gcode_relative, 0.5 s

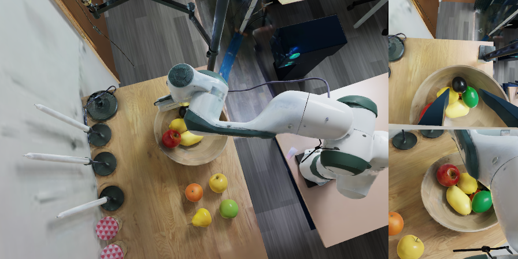R 527 -430 159, -1 -3 -100, -100 1 1, 75. Camera 580 -165 1107, -6 -17 -98, -95 32 0

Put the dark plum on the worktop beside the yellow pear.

G91 G1 X0.1 Y0.0 Z-0.1 A0.1 B-0.2 C-0.2 S75.2
